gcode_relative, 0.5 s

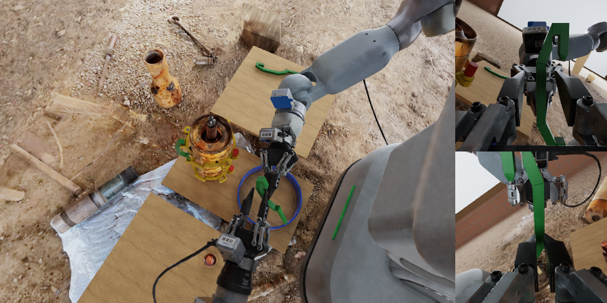R 236 88 342, -18 98 1, 86 16 -49, 8. L 254 103 376, 21 -98 5, -85 -16 49, 30. Camera 255 238 917, 18 -32 -93, -87 -49 0

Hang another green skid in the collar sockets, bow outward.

T1 G91 G1 X0.0 Y0.0 Z-0.3 A0.0 B0.0 C0.0 S0.0
T2 G91 G1 X-7.1 Y34.5 Z-1.7 A-0.3 B0.0 C0.0 S35.8
